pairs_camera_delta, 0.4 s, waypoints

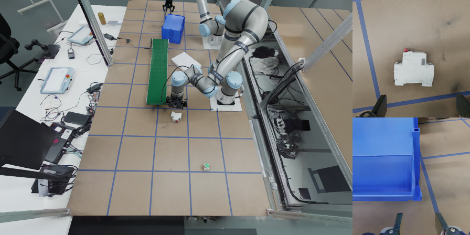R -93 -1154 1707, -11 97 21, -99 -12 5, 44. L -1 -69 1088, -4 48 88, -99 -16 4, 88. Camera 1035, 4 -48 -88

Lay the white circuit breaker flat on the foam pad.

R: position x=+0 y=+0 z=+0 rotation rx=+0.0 ry=+0.1 rz=+0.0 grip=-1 | L: position x=+1 y=+23 z=+21 rotation rx=+0.0 ry=+0.6 rz=+1.0
